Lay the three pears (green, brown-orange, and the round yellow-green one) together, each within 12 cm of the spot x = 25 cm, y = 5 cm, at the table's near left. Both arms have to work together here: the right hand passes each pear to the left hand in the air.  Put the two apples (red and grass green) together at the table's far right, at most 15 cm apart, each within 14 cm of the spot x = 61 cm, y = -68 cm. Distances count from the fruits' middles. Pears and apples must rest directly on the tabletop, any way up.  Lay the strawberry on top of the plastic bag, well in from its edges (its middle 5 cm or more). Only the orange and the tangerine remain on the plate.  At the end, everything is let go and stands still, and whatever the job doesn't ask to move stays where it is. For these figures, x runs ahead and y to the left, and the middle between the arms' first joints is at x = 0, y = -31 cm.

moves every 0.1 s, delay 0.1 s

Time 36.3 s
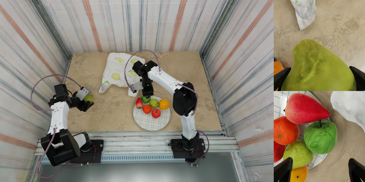C560 R511713368499600500481499598072 L422711355542579545576496435070

hold
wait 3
R499509501 L500509500
R498518502 L501519500
R498527502 L502536499
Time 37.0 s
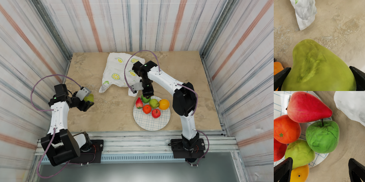C560 R511713368500600500481500598072 L422711355542578546576497435070

R498535501 L504552497
R497536502 L503553498
R496534504 L501546502
R495531505502501502500 L500537505
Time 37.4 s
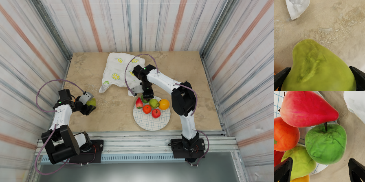C560 R512722367502600498481502598072 L423724353543579544576495435070

R495531505502501502500 L500533505503499501490
R496530504 L501524503
R497530503 L501516501
R497521502 L501510500
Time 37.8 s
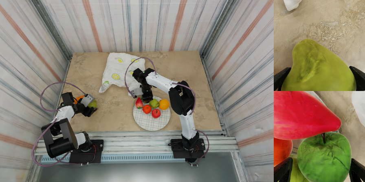C560 R512729367502600498481502598072 L422731355542578546576497435070

R497514502 L502510497
R498509502 L504511494
R499508500 L504512493497500499490
R499508499 L503510494497500499525
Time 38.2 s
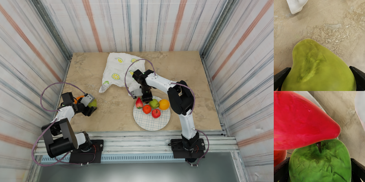C560 R511732368501600499481501598072 L422731356541577548576499435070

R500508499 L501507497498500499525
R500505499 L501503499499500500518
R499502500 L501502499
L501501498
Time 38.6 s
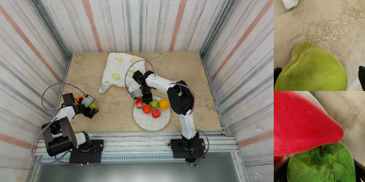C560 R511734368501600500481501598072 L423733355542578546576497435094

hold
hold
hold
R500499500500500500481 L498491498
